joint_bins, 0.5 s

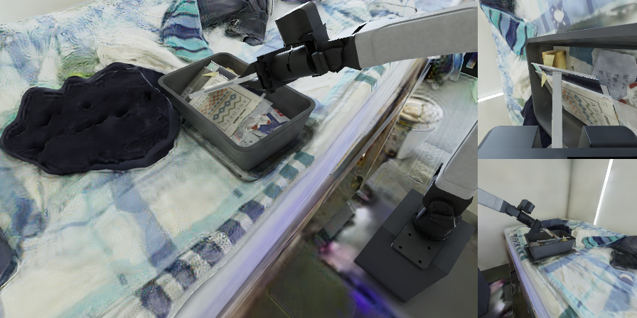R joints 9 94 65 -8 10 101, 479 87 208, 81 -5 -59, -58 10 -81, 8. Camera 63 497 612, 47 -45 -76, -69 -73 0

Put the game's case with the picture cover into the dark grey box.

128 134 136 126 123 131 9
